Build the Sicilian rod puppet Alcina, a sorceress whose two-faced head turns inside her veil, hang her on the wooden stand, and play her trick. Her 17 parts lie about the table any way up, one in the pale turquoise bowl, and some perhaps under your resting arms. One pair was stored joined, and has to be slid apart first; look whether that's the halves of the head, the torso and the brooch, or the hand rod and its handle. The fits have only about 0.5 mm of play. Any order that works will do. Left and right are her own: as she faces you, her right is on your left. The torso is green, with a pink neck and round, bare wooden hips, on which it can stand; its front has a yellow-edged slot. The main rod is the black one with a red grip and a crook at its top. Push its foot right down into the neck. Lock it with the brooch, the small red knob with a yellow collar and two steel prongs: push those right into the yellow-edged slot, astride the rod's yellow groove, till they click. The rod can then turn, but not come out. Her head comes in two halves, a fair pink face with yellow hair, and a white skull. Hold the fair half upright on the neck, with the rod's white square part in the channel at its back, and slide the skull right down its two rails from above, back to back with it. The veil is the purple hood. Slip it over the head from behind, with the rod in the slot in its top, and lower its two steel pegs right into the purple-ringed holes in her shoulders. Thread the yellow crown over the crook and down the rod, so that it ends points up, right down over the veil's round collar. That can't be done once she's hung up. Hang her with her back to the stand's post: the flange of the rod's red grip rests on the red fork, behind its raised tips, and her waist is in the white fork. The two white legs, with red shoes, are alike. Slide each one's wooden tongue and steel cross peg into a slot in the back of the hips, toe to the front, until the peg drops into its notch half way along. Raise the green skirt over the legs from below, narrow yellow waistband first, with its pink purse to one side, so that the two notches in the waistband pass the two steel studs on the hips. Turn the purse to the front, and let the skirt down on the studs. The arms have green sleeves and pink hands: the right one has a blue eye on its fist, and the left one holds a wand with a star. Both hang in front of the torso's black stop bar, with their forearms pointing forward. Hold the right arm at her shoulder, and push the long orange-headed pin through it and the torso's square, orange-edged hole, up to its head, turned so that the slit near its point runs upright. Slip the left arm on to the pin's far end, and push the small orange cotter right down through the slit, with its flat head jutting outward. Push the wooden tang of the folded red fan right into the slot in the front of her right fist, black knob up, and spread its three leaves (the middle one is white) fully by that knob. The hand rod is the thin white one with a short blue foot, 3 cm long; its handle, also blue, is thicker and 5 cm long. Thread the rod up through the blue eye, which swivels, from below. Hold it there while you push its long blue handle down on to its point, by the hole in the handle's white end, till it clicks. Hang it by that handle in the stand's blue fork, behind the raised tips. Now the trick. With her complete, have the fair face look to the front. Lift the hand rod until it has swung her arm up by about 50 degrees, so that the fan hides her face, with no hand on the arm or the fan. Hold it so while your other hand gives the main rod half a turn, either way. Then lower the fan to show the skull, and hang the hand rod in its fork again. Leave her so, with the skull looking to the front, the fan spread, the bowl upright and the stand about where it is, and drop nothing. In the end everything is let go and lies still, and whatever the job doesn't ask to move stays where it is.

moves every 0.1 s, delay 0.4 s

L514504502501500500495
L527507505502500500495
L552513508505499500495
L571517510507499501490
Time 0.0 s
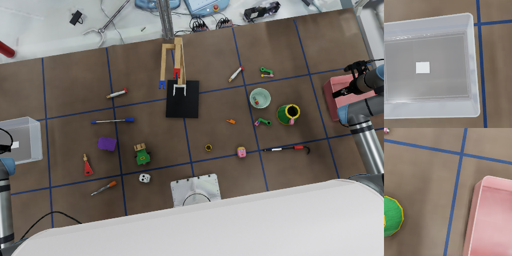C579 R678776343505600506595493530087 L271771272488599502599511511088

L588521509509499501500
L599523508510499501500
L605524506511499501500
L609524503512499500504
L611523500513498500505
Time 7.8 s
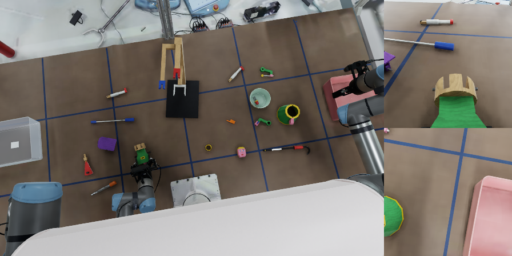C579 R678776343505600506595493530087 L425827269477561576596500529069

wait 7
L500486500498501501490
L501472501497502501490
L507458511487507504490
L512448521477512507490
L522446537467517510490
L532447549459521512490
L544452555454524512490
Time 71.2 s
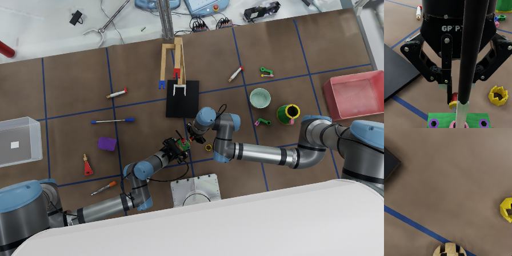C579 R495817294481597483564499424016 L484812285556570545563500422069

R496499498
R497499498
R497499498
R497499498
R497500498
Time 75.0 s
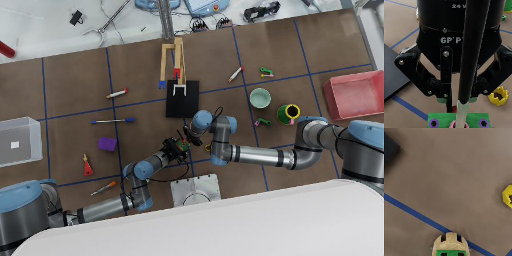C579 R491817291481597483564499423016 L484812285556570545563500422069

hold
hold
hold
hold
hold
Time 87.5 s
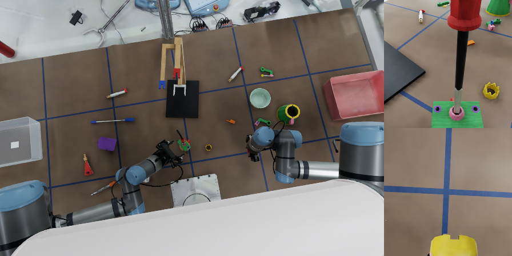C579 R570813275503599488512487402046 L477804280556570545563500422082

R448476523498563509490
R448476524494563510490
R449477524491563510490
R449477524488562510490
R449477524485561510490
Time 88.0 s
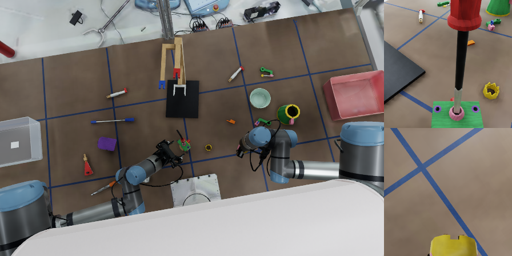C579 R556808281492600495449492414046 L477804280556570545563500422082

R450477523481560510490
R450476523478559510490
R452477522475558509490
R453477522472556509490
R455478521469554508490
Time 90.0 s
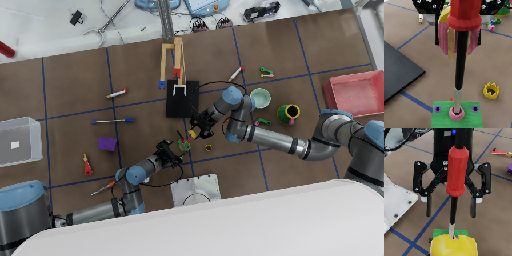C579 R494790293445571456438500578046 L477804280556570545563500422082

R497500498
R498500499
hold
hold
hold
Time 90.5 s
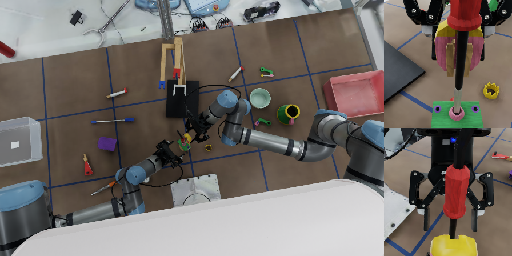C579 R489790289444570456438500578046 L477804280556570545563500422082

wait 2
R501499499500502500490
R501498499500503501490
R501498499500504501490
R501498498500503501490
R500497497
R499498497
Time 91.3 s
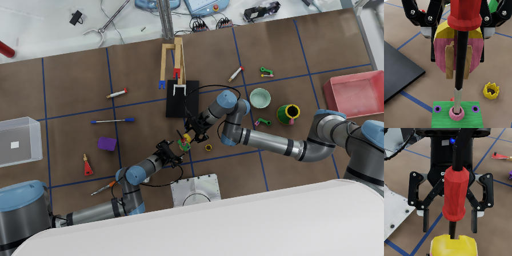C579 R488790289444570456438500579046 L477804280556570545563500422082

R498498497
R498498497
R498498497
R497498497
R497498497
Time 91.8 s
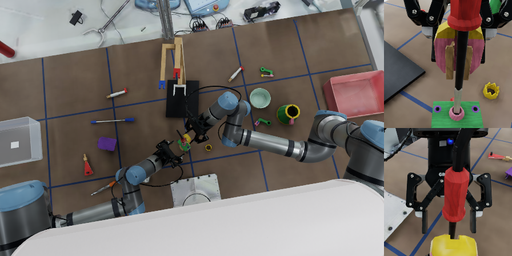C579 R488790289443570457441500580046 L477804280556570545563500422082

R497498497
R497498497
R497498497
R497498497
R497497497
R497498497
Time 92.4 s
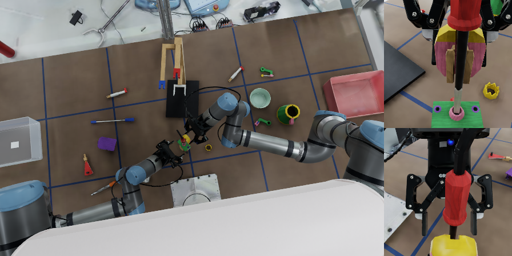C579 R488790288442570458441500581046 L477804280556570545563500422082

R497498498
R497498498
R497498498
R498498499
R498498499
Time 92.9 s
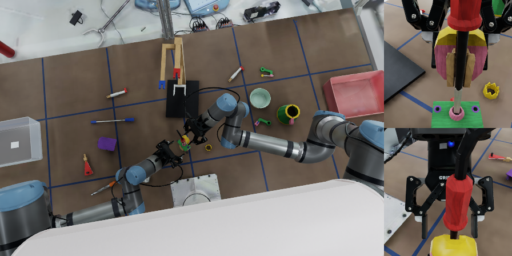C579 R487790287442570458441500581046 L477804280556570545563500422082

R498499499
R498499499
R498499498
R499499499
R499499499
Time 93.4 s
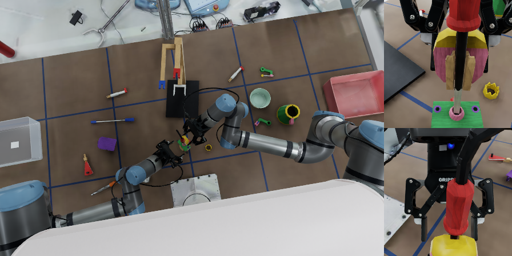C579 R486790287442570458441500580046 L477804280556570545563500422082

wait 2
R500500499
R500501499
hold
R500502500
R500503500
R500504500
R501505501
R501505501
R501506501
R501506501
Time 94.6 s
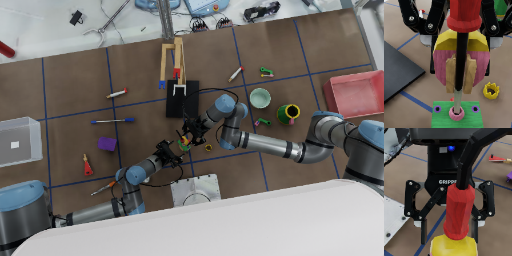C579 R485790286442570458441500580046 L477804280556570545563500422082

R501506501
R501507501
R501507501
R501507501
R501507501
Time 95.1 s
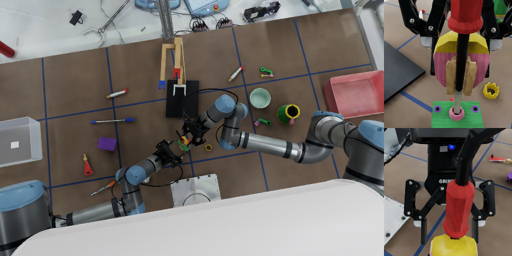C579 R485790286442570458440499580046 L477804280556570545563500422082

R501507501
R501507501
R501507501
R501507501
R501507501
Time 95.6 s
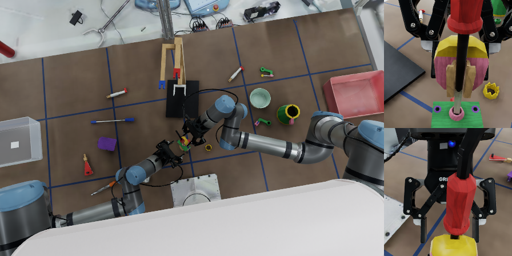C579 R485791286442570458440499580046 L477804280556570545563500422082

R501507501
R501507501
R501507501
R501507501
R501506501
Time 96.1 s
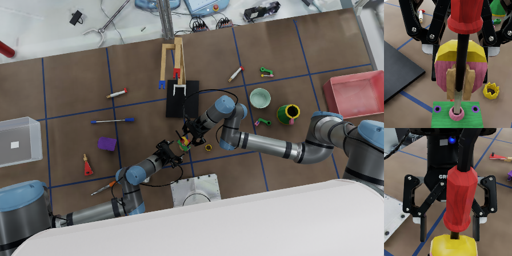C579 R485793286442570458440499580046 L477804280556570545563500422082

R500506501
R500506501
R500506501
R501507501
R501507501
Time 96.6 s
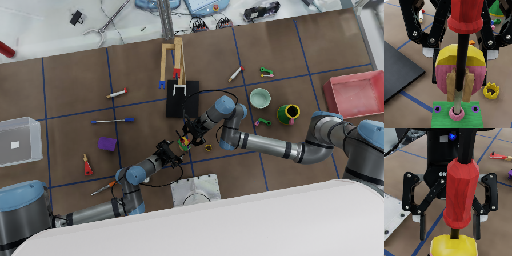C579 R485794286442570458440500580046 L477804280556570545563500422082

R501507501
R501507501
R501507501
R501507501
R501507501
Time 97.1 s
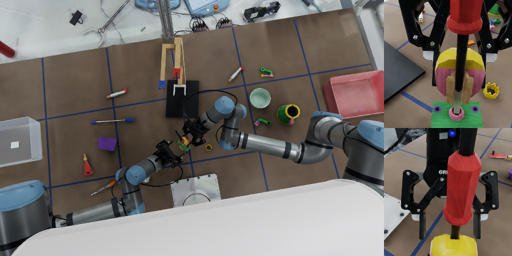C579 R485795286442570458440500580046 L477804280556570545563500422082

R501507501
R501507501
R501507501
R501506501
R501506501
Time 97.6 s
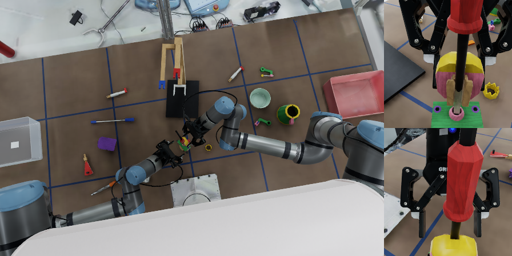C579 R485796286442570458440500580046 L477804280556570545563500422082

R500506501
R500507501
R500507501
R501507501
R501507501
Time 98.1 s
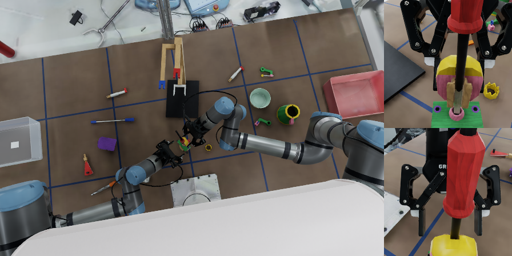C579 R485797286442570458440500580046 L477804280556570545563500422082

R501507501
R501507501
R501507501
R501507501
R501507501
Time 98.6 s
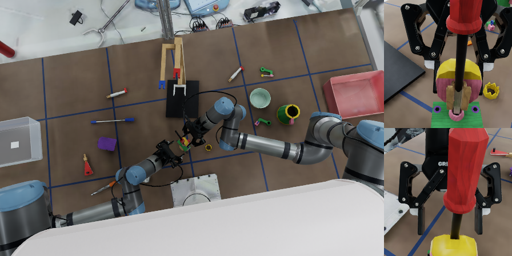C579 R485798286442570458440500580046 L477804280556570545563500422082

R501507501
R501507501
R501506501
R501506501
R501506500
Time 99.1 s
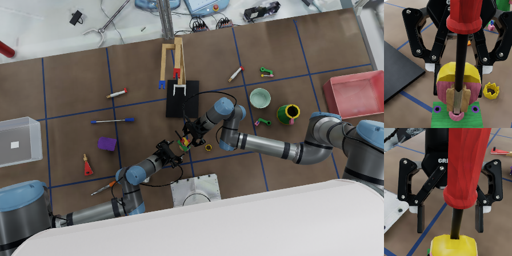C579 R485800286442570458440500580046 L477804280556570545563500422082

R501507500
R501507500
R501507501
R501506501
R501506501
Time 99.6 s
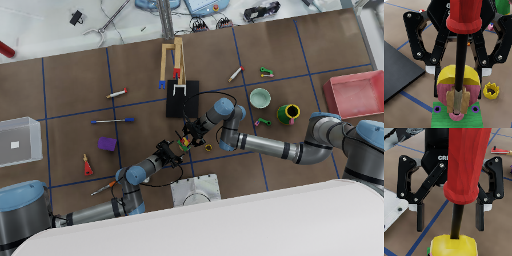C579 R485801286442570458440500580046 L477804280556570545563500422082

R501506501
R501506501
R501506501
R501506501
R501505501
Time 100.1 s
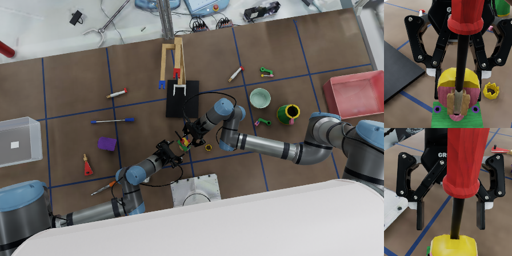C579 R485802286442570458441500580046 L477804280556570545563500422082

R501505501
R500505501
R500505501
R500505501
R501504501
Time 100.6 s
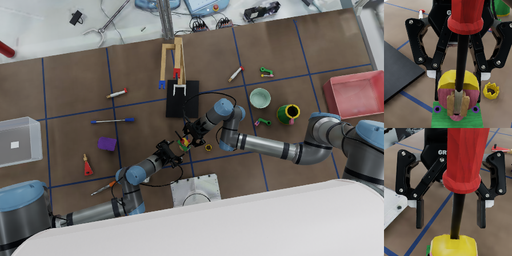C579 R485803286442570458441500580046 L477804280556570545563500422082

R501503500
R501502500
hold
hold
hold
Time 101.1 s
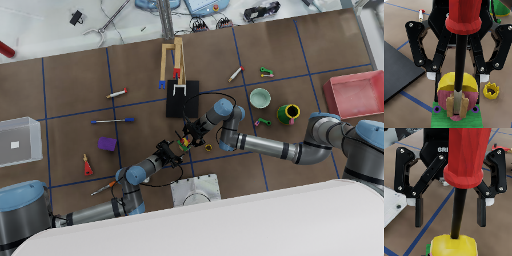C579 R485804286442570458441500580046 L477804280556570545563500422082

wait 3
L488503493500503503478
L476505487500506505478
L455506476500512510478
L438507467500516515490
L423505460499522519486
L413503455499525521500
L407499452498529523500
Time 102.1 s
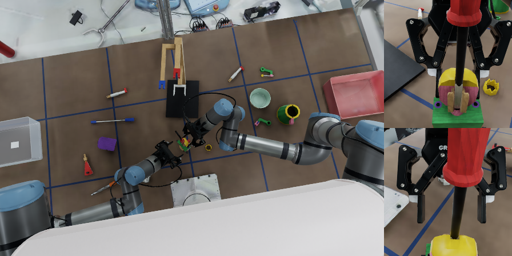C579 R485804286442570458441500580046 L475805278555571544561501421078

L404497450497531523500
L404494447495534523500
L404492445493536523500
L411497440490540523500
L418503436488543522500
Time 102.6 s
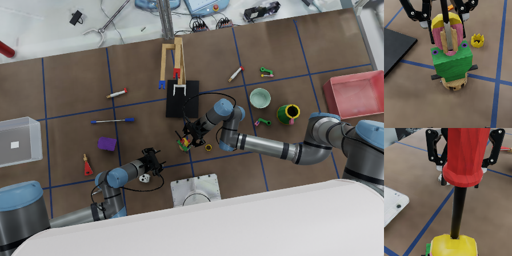C579 R485804286442570458441500580046 L452807267549581531541510409060

L447519446488536518500
L474532458490529513500
L491529473493519508500
L499523484496511504500
L502514491497506502500
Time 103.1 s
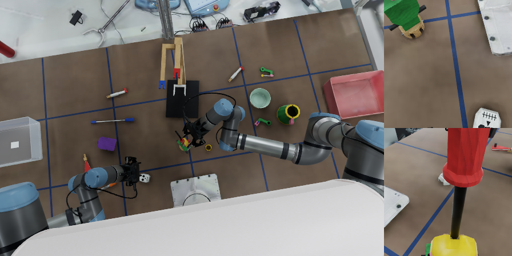C579 R485804286442570458441500580046 L425806250535593508501508400060

L502507495499503501500
L502504497
L501502498
hold
hold
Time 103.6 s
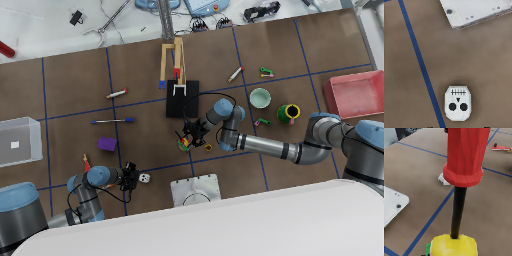C579 R485804286442570458441500580046 L420813242527596495480501402060

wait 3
L503505500
L506510499
L508515498
L510518498
L511520497
L509516498
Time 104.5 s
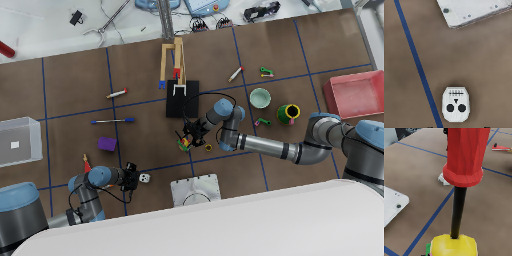C579 R485804286442570458441500580046 L420814241526596495479500402060

L509516498
L509515498
L509515498
L508515498
L508514498
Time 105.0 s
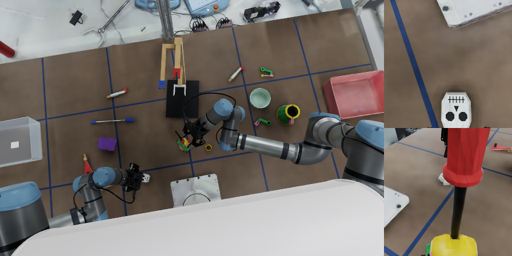C579 R485804286442570458441500580046 L423820240526596495479500402060

L507513498
L506510499
L505509499
L504508500
L504508500
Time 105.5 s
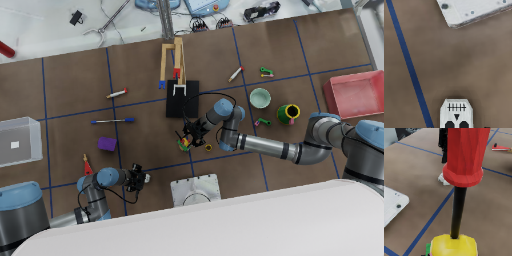C579 R485804286442570458441500580046 L425824240526596495479500402060

L503508500
L503508500
L503507499
L503507499
L502506499
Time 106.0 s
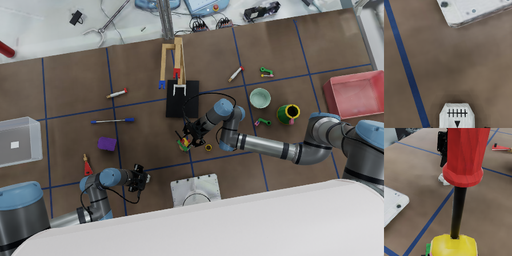C579 R485804286442570458441500580046 L427827240526596495479500402060

L502506500
L502505500
L502504500
L502504500
L502504500
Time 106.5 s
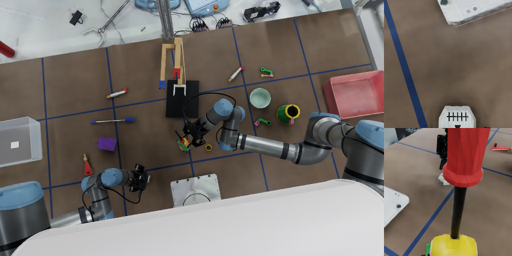C579 R485804286442570458441500580046 L427829239526596495479500402060

L502504500
L501504500
L501503500
L501503500
L501503500
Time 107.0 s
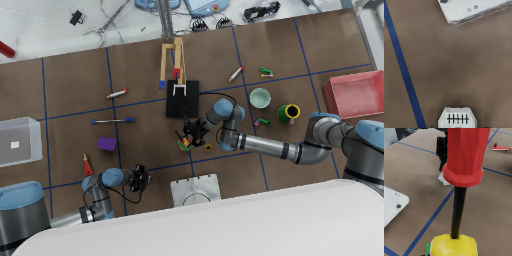C579 R485804286442570458441500580046 L428830239526596495479500402060

L502504500
L502504500
L502503500
L501502500
hold
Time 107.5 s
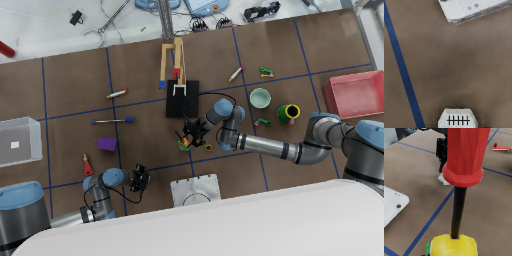C579 R485804286442570458441500580046 L428832239526596495479500402060

hold
L500500500500500500460
L500500500500500500460
L500500500500500500460
hold
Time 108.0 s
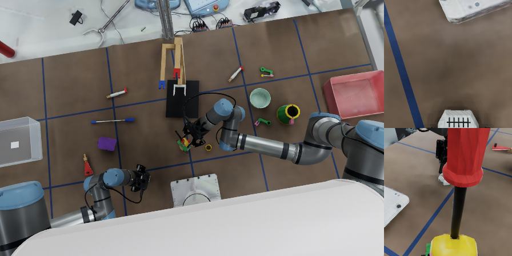C579 R485804286442570458441500580046 L428833239526596495479500402060

L500500500500500500460
L500500500500500500460
L500500500500500500460
L500500500500500500460
hold
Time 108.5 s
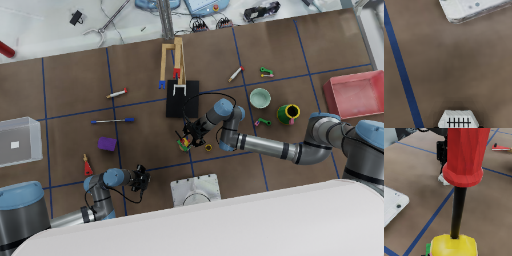C579 R485804286442570458441500580046 L428833239526596495479500402046

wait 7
L500486500501501500490
L500473501503503501490
L503457504513512503490
L505445508523521505490
L511442513532530507490
L515442517539536509490
L519446522543540510490
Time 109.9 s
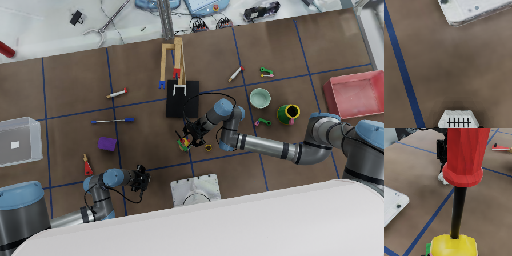C579 R485804286442570458441500580046 L429830239526596496478501402046

L523449525545541510490
L526453527545542510490
L528456528546542511490
L531460530546542510490
L532463530546542511490
